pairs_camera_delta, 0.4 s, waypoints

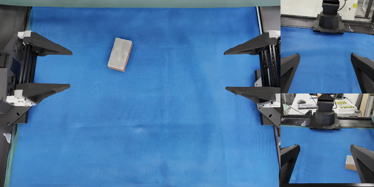R 193 -48 415, -100 0 5, 0 -99 17, 69. L -162 -52 423, 100 -1 8, 3 96 -29, 69. Camera 676, 0 -21 -98

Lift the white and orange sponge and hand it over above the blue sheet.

L: position x=+58 y=-30 z=-9 rotation rx=-11.8 ry=-0.2 rz=-11.6
